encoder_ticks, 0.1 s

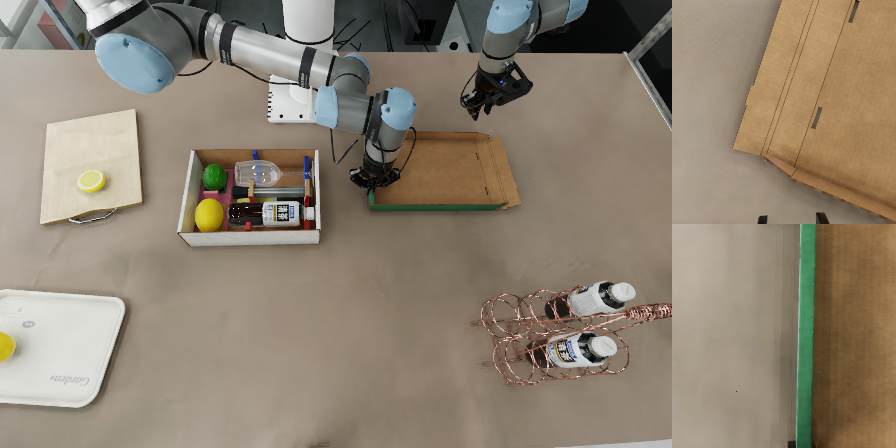R joints 20 -21 56 -85 103 256, 383 156 21, 0 -1 -100, 1 100 -1, 10. L joints -15 -68 -133 -99 -99 -95, 189 482 104, -2 24 -97, 31 -92 -24, 36. Camera 855 -9 799, -43 7 -90, 6 100 5
2274,1813,2685,1081,3225,4956,10,1879,1278,531,920,923,962,36

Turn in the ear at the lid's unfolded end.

2274,1813,2685,1081,3225,4956,0,1895,1354,530,887,958,1179,36
